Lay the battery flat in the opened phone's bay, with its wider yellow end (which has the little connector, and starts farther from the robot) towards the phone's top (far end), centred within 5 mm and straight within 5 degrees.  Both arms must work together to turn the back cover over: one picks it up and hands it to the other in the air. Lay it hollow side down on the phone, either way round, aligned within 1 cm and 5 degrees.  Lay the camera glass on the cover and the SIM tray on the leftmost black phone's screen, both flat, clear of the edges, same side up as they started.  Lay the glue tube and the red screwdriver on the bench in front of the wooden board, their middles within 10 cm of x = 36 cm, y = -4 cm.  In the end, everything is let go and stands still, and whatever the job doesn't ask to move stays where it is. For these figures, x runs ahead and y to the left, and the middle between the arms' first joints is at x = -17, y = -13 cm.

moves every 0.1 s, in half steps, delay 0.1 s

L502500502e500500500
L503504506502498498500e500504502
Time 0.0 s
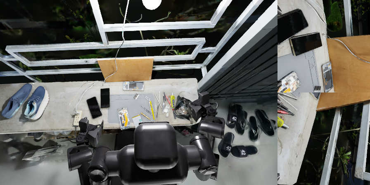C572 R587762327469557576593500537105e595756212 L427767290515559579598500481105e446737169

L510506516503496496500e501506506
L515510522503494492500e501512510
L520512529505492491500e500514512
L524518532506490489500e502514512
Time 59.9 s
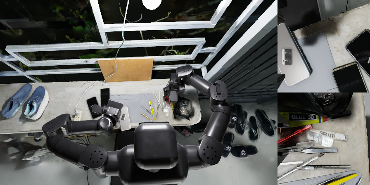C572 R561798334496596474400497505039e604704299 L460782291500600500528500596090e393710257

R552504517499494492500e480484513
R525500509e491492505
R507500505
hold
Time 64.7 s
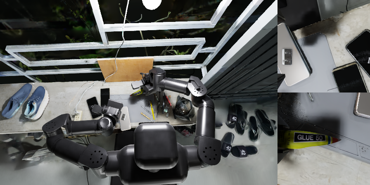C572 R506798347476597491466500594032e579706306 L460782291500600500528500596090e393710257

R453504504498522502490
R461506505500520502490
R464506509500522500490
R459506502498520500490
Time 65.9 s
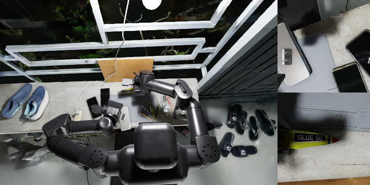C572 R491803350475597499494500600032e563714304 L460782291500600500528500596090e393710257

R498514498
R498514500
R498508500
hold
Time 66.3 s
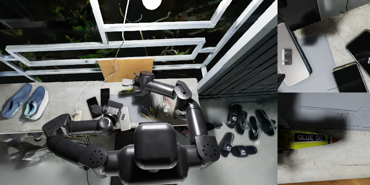C572 R491805350474597498494500600032e562715303 L460782291500600500528500596090e393710257

hold
hold
R498502500500502500514
R498502500500502500513
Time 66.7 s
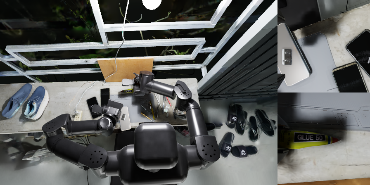C572 R491805350474597499495500600033e562716303 L460782291500600500528500596090e393710257

R500502498500500500510
hold
hold
hold
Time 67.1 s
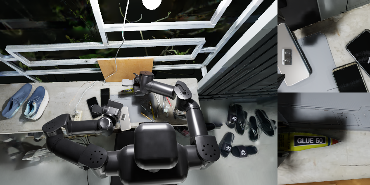C572 R491805350474597499495500600043e562716303 L460782291500600500528500596090e393710257

hold
R500472500
R500444500
R521414495500500502473
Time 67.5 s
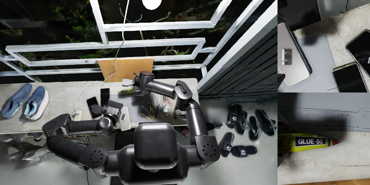C572 R491801349475597498495501600043e566713304 L460782291500600500528500596090e393710257

R547402484500500502473
R538436491502500500480
R508474499502498500494
R496496497
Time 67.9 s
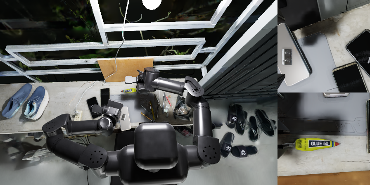C572 R497789347474597498495500600016e574707306 L460782291500600500528500596090e393710257

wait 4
R502502500e504500501
R506506501502502502500e512498500
R514510500503502505500e526496500
R527514498505504507500e538492499
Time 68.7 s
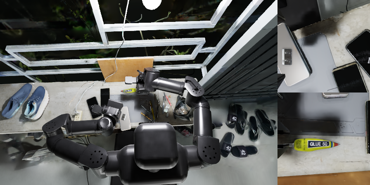C572 R498790347473596500496499600016e577707306 L460782291500600500528500596090e393710257

R533518492505506509500e549490497
R540520489505510511500e557488496
R546522486504514513500e564486493
R555520483502520512500e568484487
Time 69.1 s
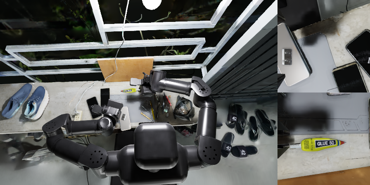C572 R504793346464593506504496600016e587705305 L460782291500600500528500596090e393710257

R561520480500526512500e573482484
R566516479500532512500e576480478
R576514478500540512500e578480472
R584512477499546510500e579480466
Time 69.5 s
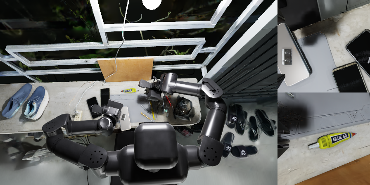C572 R517796342458589516528496596016e601701301 L460782291500600500528500596090e393710257

R590512474495550507500e576480462
R593510470493554505500e572482459
R599510469494556501500e569482457
R600510463492556497500e561484456
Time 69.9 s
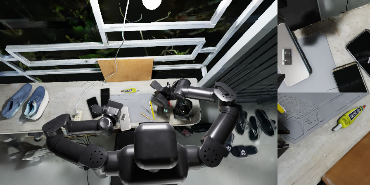C572 R535798338464588529563500578016e615698293 L460782291500600500528500596090e393710257

R598510459489554494500e555488455
R591510456489550492500e546490458
R580510459489544492500e539492463
R564508460489534492500e531494468
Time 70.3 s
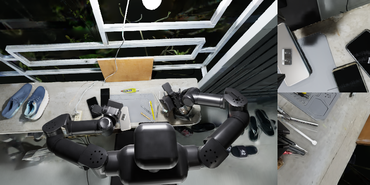C572 R552800331478592533585501553016e624696286 L460782291500600500528500596090e393710257

R549504468493526495500e521496477
R525502479496514497500e514496486
R510502489498506500500e505498495
hold
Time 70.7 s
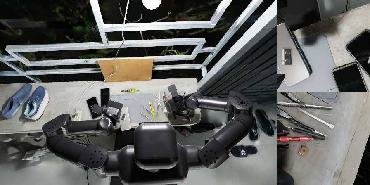C572 R560801326486594532592500539016e628695282 L460782291500600500528500596090e393710257

hold
hold
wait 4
R500504498
R500508498500498500500
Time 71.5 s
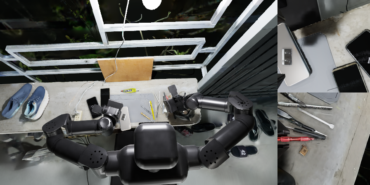C572 R560801326486594532592501538016e628695282 L460782291500600500528500596090e393710257

R502512498
R502514498500496498500
R502514498
R502512498
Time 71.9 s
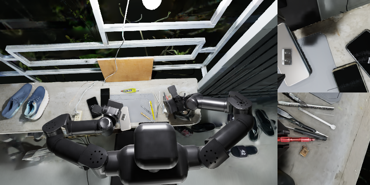C572 R560803325486594532592501540016e628695282 L460782291500600500528500596090e393710257

R502512500
R502514500
R502512500
R502510500
